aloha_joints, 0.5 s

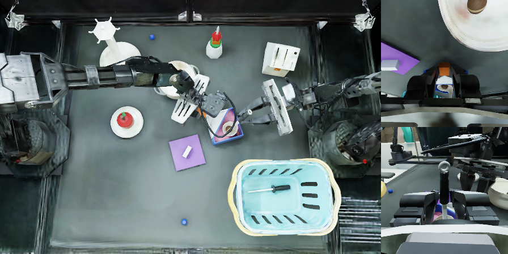R joints -47 5 70 -64 -78 17, 57 -147 127, -27 96 -10, 96 27 -6, 14. L joints 19 27 4 -30 43 67, 94 -36 49, -24 -41 -88, 86 -50 0, 18. Camera -120 0 850, 21 0 -98, 0 -100 0
[0.325, 0.466, 0.064, -0.529, 0.749, 1.173, 0.30, -0.816, 0.085, 1.215, -1.117, -1.358, 0.301, 0.23]

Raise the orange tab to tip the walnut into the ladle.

[0.330, 0.460, 0.070, -0.530, 0.749, 1.176, 0.50, -0.812, 0.057, 1.207, -1.121, -1.340, 0.333, 0.00]
